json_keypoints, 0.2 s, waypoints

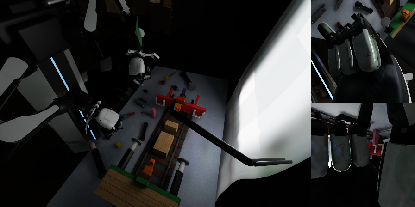R 217 -56 42, -16 48 -86, -99 -13 11, 30, tips 40 95 67, 40 41 73, 23 74 8, 39 72 -5, 53 72 -17. L 232 252 154, -24 14 -96, 38 -90 -23, 40, tips 30 -105 73, 31 -39 76, 20 -74 9, 32 -73 -5, 47 -73 -20. Camera 619 -317 679, -32 60 -73, 88 47 0
{"right": {"points": [235.8, -113.7, 145.5, 241.2, -52.9, 39.2, 192.2, -59.3, 44.7], "thumb": [39.6, 95.3, 67.3], "index": [39.9, 40.7, 73.0], "middle": [23.3, 73.7, 8.2], "ring": [38.7, 71.8, -4.9], "little": [52.8, 72.4, -16.7]}, "left": {"points": [260.9, 234.8, 268.9, 243.6, 225.3, 146.8, 221.1, 279.0, 160.5], "thumb": [30.0, -105.1, 72.6], "index": [30.5, -39.4, 75.8], "middle": [19.5, -73.9, 8.9], "ring": [32.1, -72.9, -4.8], "little": [47.3, -72.7, -19.9]}}

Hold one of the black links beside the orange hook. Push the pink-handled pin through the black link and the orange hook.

{"right": {"points": [234.6, -113.5, 145.3, 243.7, -52.2, 38.8, 188.5, -59.3, 44.6], "thumb": [39.6, 94.6, 67.2], "index": [39.9, 41.4, 72.8], "ring": [38.6, 71.8, -5.0]}, "left": {"points": [261.1, 208.6, 269.9, 253.7, 193.5, 146.8, 220.8, 248.2, 159.2], "thumb": [30.3, -103.6, 72.3], "index": [30.6, -40.0, 75.6]}}
